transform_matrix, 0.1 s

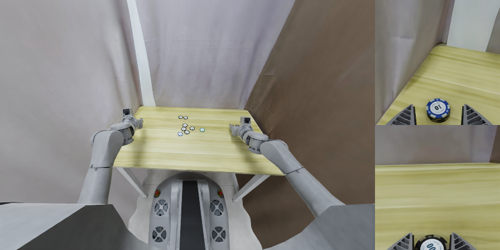R 483 -327 25, 86 -10 -50, -12 -99 0, 38. L 469 369 81, 83 26 -50, 30 -96 0, 51. Base. Camera -110 25 571, 74 -1 -68, 0 -100 1
right matrix: 0.495 -0.116 0.861 0.483 -0.059 -0.993 -0.099 -0.327 0.867 -0.002 -0.499 0.025; gripper: 0.038
left matrix: 0.475 0.295 0.829 0.469 0.148 -0.955 0.256 0.369 0.867 0.001 -0.498 0.081; gripper: 0.051
base: 0.000 0.000 0.000

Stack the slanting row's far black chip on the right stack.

right matrix: 0.494 -0.117 0.861 0.483 -0.061 -0.993 -0.099 -0.327 0.867 -0.004 -0.498 0.025; gripper: 0.046
left matrix: 0.476 0.296 0.828 0.469 0.148 -0.955 0.256 0.370 0.867 0.001 -0.498 0.081; gripper: 0.052
